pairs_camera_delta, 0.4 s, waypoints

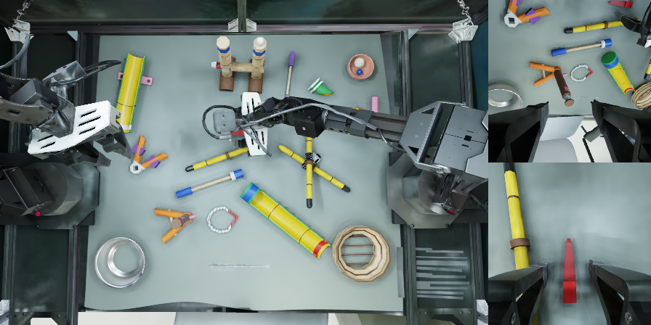R -22 -77 850, -50 13 85, -12 -99 8, 41. L -226 -9 574, 36 33 88, 92 -28 -27, 40. Camera 854, 0 -7 -100

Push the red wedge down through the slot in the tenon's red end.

R: position x=-4 y=+1 z=+6 rotation rx=+0.3 ry=-0.1 rz=-0.4 grip=+1 | L: position x=+0 y=+0 z=+0 grip=+1
